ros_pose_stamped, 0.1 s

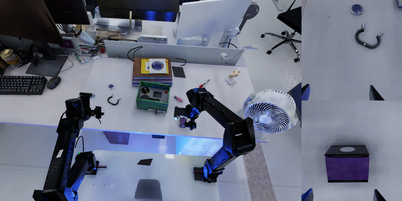R 273 -204 59, 0 8 -100, 99 -12 -1, 62. L 263 322 158, 70 0 -72, -1 -100 -1, 63. Camera -137 9 932, 52 1 -85, 5 -100 2
right_pose: {position: {x: 0.2729, y: -0.2044, z: 0.0588}, orientation: {x: -0.746, y: -0.664, z: -0.027, w: 0.030}}
right_gripper: {position: 0.0625}
left_pose: {position: {x: 0.2633, y: 0.3218, z: 0.1580}, orientation: {x: -0.926, y: 0.008, z: -0.377, w: 0.002}}
left_gripper: {position: 0.0626}

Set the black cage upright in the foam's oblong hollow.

right_pose: {position: {x: 0.2750, y: -0.2042, z: 0.0582}, orientation: {x: -0.735, y: -0.669, z: -0.082, w: 0.074}}
right_gripper: {position: 0.0632}
left_gripper: {position: 0.0631}
